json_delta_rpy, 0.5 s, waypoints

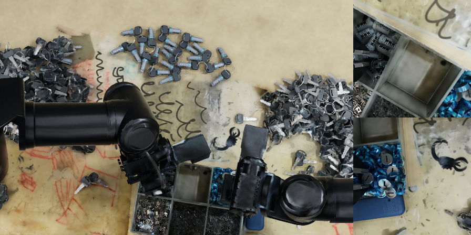R 253 -110 67, -1 0 -100, -18 -98 0, 16. L 271 73 33, -16 -3 -99, -90 -41 15, 12. Camera 154 14 1073, 26 1 -96, 5 -100 0

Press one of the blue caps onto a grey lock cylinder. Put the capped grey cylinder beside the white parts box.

{"right": {"position": {"x": 10.4, "y": 13.5, "z": 46.0}, "rotation": {"roll": 0.9, "pitch": -12.9, "yaw": 0.9}, "grip": 0.00}, "left": {"position": {"x": 22.7, "y": -5.6, "z": 70.7}, "rotation": {"roll": -2.7, "pitch": 1.4, "yaw": 7.0}, "grip": 0.00}}
